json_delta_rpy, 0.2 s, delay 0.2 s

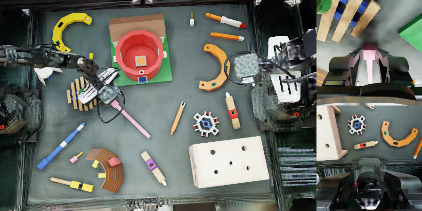R 1 -320 273, 0 0 -100, 100 0 0, 42. L 38 123 16, -37 -33 -87, 67 -74 -1, 21. Camera -191 -26 901, 23 -2 -97, -5 -100 0

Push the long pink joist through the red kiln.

{"right": {"position": {"x": 0.9, "y": 2.7, "z": -0.2}, "rotation": {"roll": 0.1, "pitch": -0.1, "yaw": -0.5}, "grip": 0.64}, "left": {"position": {"x": 0.1, "y": -0.1, "z": 1.6}, "grip": 0.00}}
